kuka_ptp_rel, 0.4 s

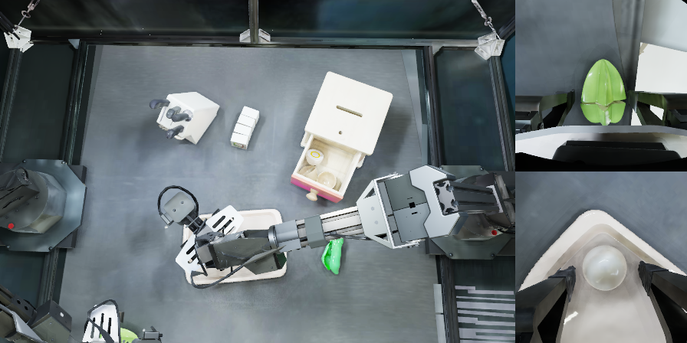R joints 12 42 -18 -23 55 68, -54 96 15, 25 27 -93, 72 -69 -1, 53. L joints -52 11 28 -1 50 -52, -273 268 27, 0 1 -100, -100 0 0, 62. Camera -141 -25 894, 25 1 -97, 2 -100 -1

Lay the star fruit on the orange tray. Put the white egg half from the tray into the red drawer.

R: PTP_REL {A1 -0.11, A2 -0.07, A3 0.07, A4 0.04, A5 -0.07, A6 -0.20}
R: GRIP(29.7)
L: PTP_REL {A1 0.04, A2 -0.01, A3 -0.04, A4 0.02, A5 0.06, A6 -0.07}
L: GRIP(41.3)
